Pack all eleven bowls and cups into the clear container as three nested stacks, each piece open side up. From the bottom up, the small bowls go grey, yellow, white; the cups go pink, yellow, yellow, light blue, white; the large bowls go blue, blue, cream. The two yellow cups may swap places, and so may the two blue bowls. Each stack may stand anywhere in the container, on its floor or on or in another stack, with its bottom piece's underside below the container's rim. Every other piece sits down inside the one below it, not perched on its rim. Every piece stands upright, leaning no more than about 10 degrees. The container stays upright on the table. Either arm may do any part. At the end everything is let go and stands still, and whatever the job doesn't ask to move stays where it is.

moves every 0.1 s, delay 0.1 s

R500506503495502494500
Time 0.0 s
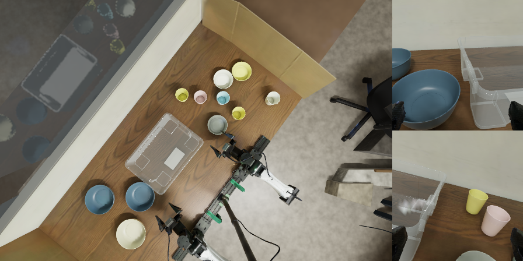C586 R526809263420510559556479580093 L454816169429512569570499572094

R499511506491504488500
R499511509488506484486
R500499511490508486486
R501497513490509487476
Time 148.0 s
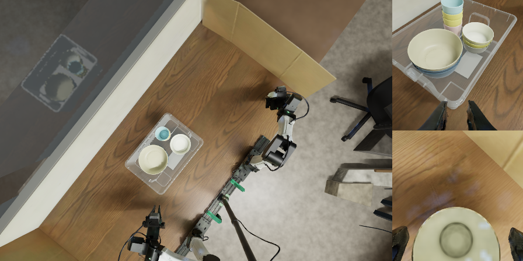C586 R614837328490576564599500516090 L451797179504549587600500495020

R499512495496501502500
R499511495496501502500
R499511496497501502500
R499511496497501502500
R499509496497501501500
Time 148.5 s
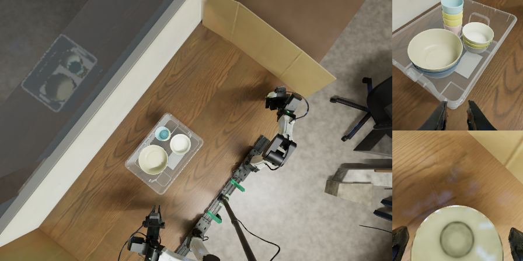C586 R614839327489577563599501516090 L451797179504549587600500495020

R499506496
R499504497
R499504497
R500504497
R500504497
R500504497
R499503498
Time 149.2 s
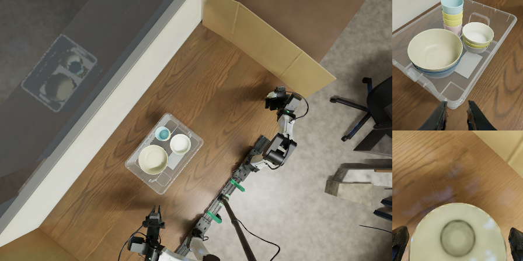C586 R614840327489578562599502515090 L451797179504549587600500495020

R499502498
hold
hold
hold
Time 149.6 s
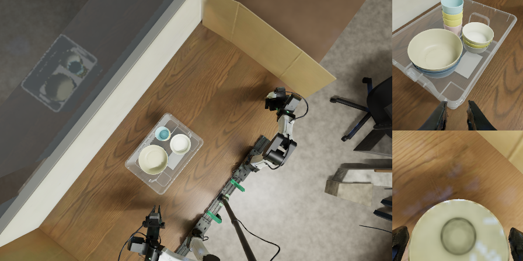C586 R614840326489578561599502515090 L451797179504549587600500495020

hold
R499500500500499500477
R499500500500499500477
R500500501500499500489
R500499501500499500490
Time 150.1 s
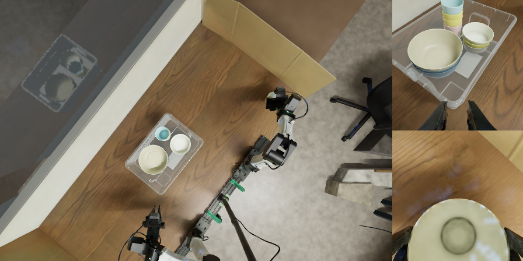C586 R614840326489578561599502515077 L451797179504549587600500495020

R500499501500499500490
R500499501500499500491
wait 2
R503486507
R505473512
R495455511503497499490
R485439509506495497490
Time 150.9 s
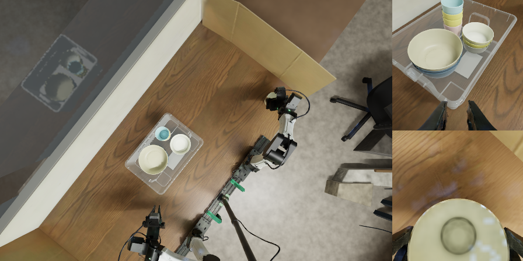C586 R613838326486582556599507515077 L451797179504549587600500495020

R468436501508492497490
R458432500511489495490
R456442498511489496490
R458455495509490497490
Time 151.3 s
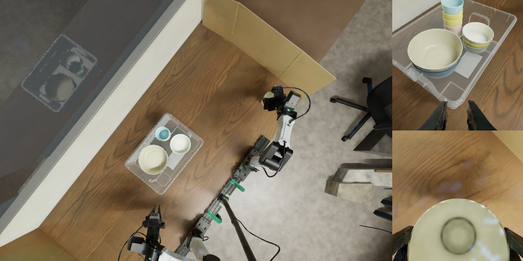C586 R601824322481581555597506524077 L451797179504549587600500495020

R462466492507492498490
R460473488506492499490
R459478486505492499490
R460481485504493500490
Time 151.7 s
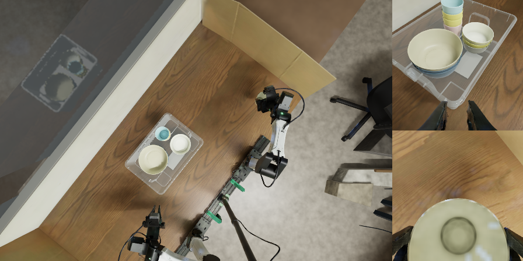C586 R589817319476580556594504535077 L451797179504549587600500495020

R460482485503494500490
R460483485503494500490
R462484485503495499490
R462484485503495499490
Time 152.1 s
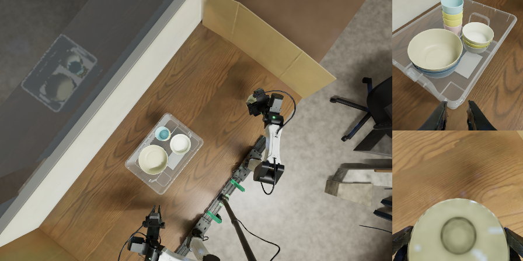C586 R573813314470579553589504545077 L451797179504549587600500495020

R462485485503495500490
R465486486503496500490
R465486486503496500490
R464486485503496500490
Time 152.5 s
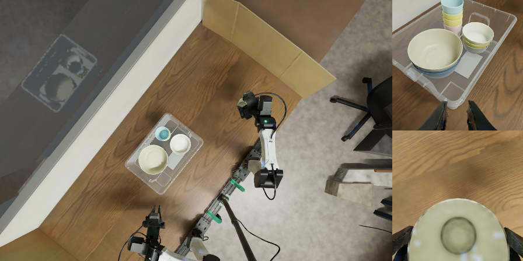C586 R561810310466579550585503553077 L451797179504549587600500495020

R466487486503496500490
R466487486503496500490
R465487486502496500490
R466485487503496501490
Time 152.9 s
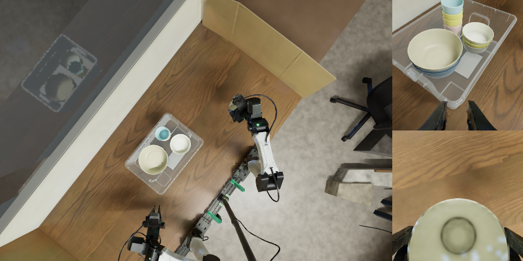C586 R548809305462580546579504561077 L451797179504549587600500495020

R466482488504496501490
R464478490505496501490
R465475491506497502490
R464472494507497502490
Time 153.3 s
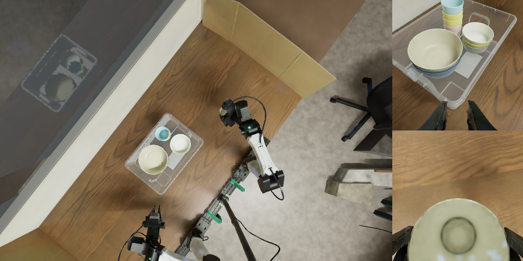C586 R536809300458581540573504568077 L451797179504549587600500495020

R463473494506497502490
R464474494506497503490
R464477494505497503490
R463478494504497502490
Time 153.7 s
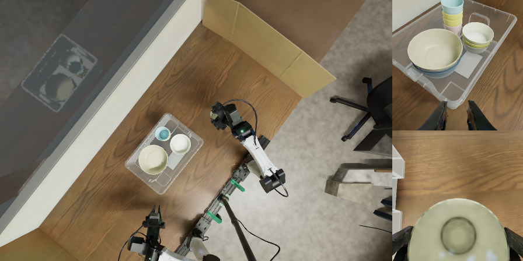C586 R524805295454580538567503574077 L451797179504549587600500495020

R463478495504497502490
R462477494504496503490
R461478493504496503490
R462478494504496503490
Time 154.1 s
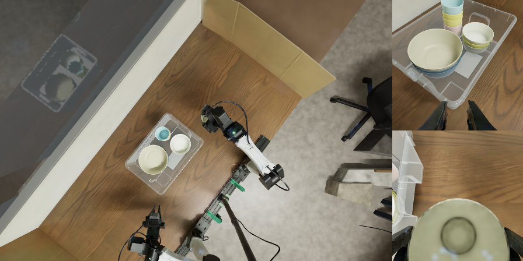C586 R511802291451581533560503580077 L451797179504549587600500495020

R462478493504496503490
R461478493504496503490
R462477493504496504490
R461477492504496504490
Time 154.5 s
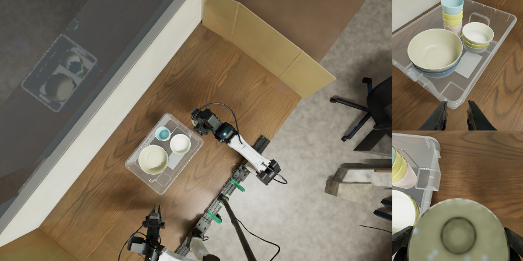C586 R498800287449581529553503585077 L451797179504549587600500495020

R460477491504496504490
R460478492504496504490
R460478492503496504490
R460478491503495504490
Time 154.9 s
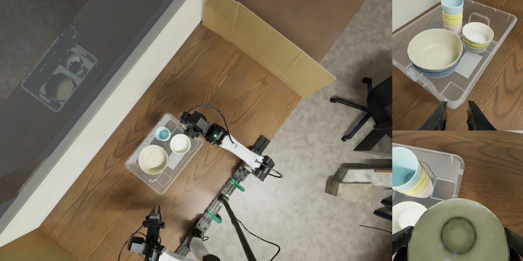C586 R486797283447581525546503589077 L451797179504549587600500495020

R461478491503495504490
R473480495503498504490
R477481496503499504490
R479481496503499504490
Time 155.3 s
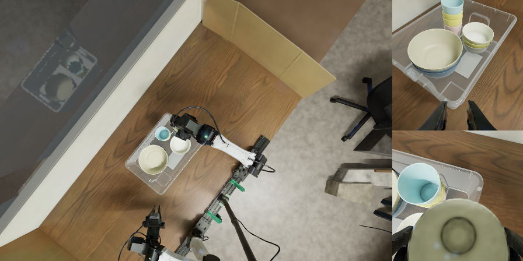C586 R476796280445581521540503592077 L451797179504549587600500495020

R477481495503499504490
R480483495503499504490
R483484496503500504490
R486484497503500504490
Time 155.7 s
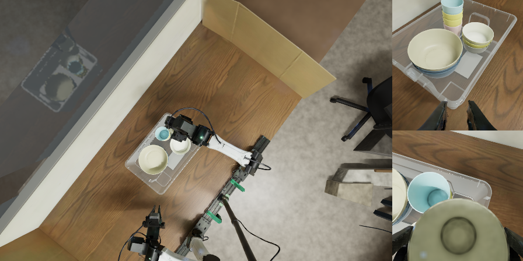C586 R471795278445581519536503593077 L451797179504549587600500495020

R486484498503500504490
R487484498503500504490
R487485498503500504490
R487485498503500504490
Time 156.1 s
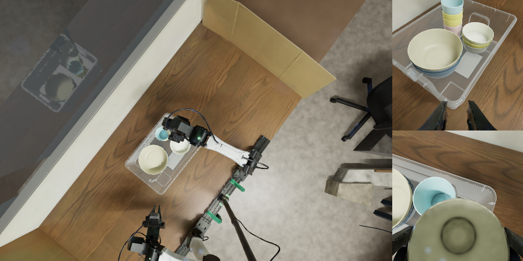C586 R468794276444581518535503594077 L451797179504549587600500495020

R490485499503501504490
R492485500503502504490
R494485501503502504490
R495485502502502504490
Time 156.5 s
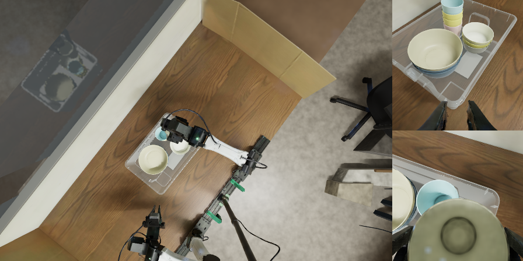C586 R467794276444581518534503594077 L451797179504549587600500495020

R495486502502502504490
R495486501502502504490
R496488501502502504490
R497491501502501503490
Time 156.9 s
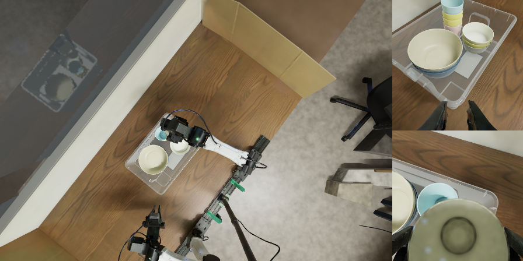C586 R466792276443580519535502594077 L451797179504549587600500495020

R498493501
R499494500
R499495500
R500497500
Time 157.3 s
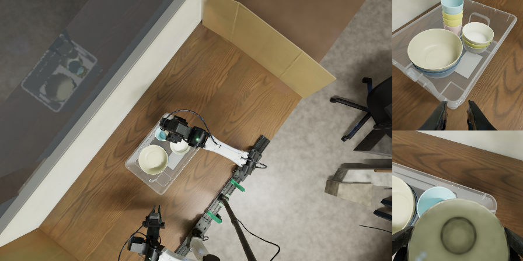C586 R465791276442579520536502593077 L451797179504549587600500495020

R501497500
R501498499
R501498499
R501498499
R501498499
R501498499
R501498499
R501498499
R501498499
R501498500
R501499500
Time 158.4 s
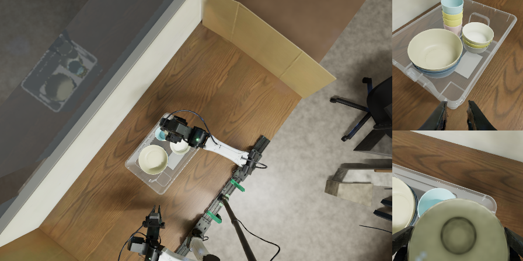C586 R465790276442578521536502593077 L451797179504549587600500495020

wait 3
R493498496
R485496493
R478495490
R473503491
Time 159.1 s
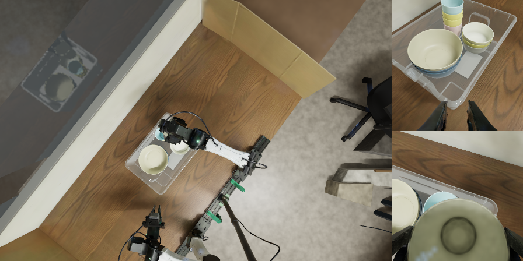C586 R462784273438576521534501594077 L451797179504549587600500495020

R475522494498502496490
R477533496497503495490
R482540499498503495490
R486544501498503496490
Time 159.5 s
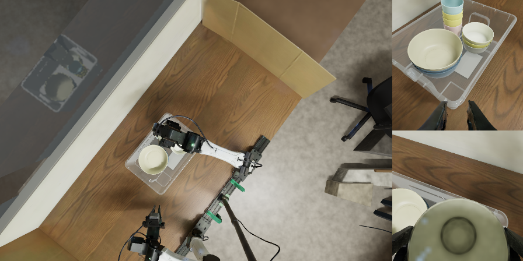C586 R455786270437575521534501594077 L451797179504549587600500495020

R493553502498502494490
R499560501497502492490
R501558500497501493490
R502554500497501494490
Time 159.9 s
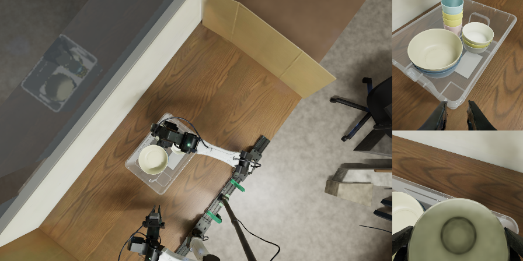C586 R453797271438575522534501594077 L451797179504549587600500495020

R504551499498501494490
R504548499498501495490
R504542499498501495490
R503536499498501495490
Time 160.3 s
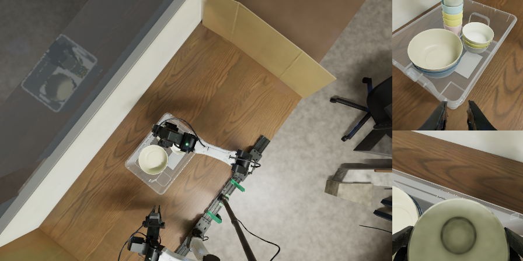C586 R453808271439576521534501594077 L451797179504549587600500495020

R501527500498501496490
R500525501498501496490
R499524501498501495490
R499525501498501495490
